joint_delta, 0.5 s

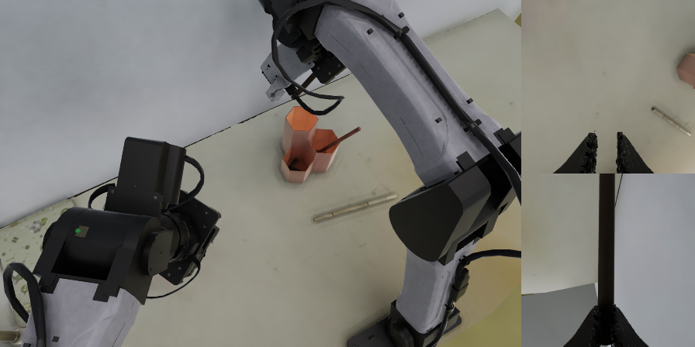R joints 4 113 123 -84 37 -93, 418 -296 255, 26 -57 -78, 97 12 23, 9. L joints -36 90 82 -63 9 -67, 268 6 175, 16 -32 -94, 46 -81 35, 15. Camera 104 -2 700, 37 -19 -91, -46 -89 0

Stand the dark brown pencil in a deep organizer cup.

R595391282580644508491 L500500500500500500499
